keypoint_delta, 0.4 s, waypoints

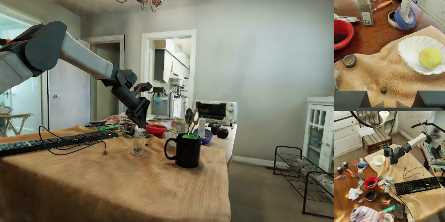R -99 135 705, 60 66 45, 63 -6 -77, 21. Camera 235, 0 9 100, 100 -5 0

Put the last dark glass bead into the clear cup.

R497553526507502494509498484
